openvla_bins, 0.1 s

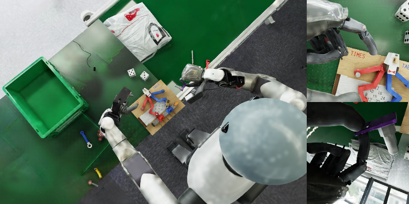R 168 -95 1090, -21 18 96, -90 -42 -11, 2, tips 87 110 102, 39 125 127, 15 103 70, -4 109 76, -20 105 68. L -104 -6 1078, 87 -2 49, 38 66 -65, 57, tips 98 -96 96, 41 -162 135, 15 -102 70, -3 -112 70, -17 -107 70. Camera 1236, -1 -18 -98

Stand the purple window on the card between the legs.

120 131 124 134 126 122 0 128 128 128 128 128 128 128 128 128 128 128 128 128 128 128 127 130 126 127 135 127 148 128 128 128 128 128 128 128 128 128 128 128 128 128 128 128
